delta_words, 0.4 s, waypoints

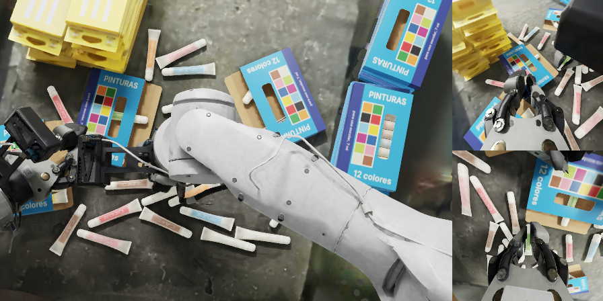R -111 1037 147, -36 93 0, 1 1 100, 5. L -206 1011 183, 67 42 62, 68 1 -74, 0. Camera 1051, 0 99 16, 100 0 0

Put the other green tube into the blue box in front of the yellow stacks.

R right 12 up 6 away 34 cw 21 close 1 L right 0 tipaway 0
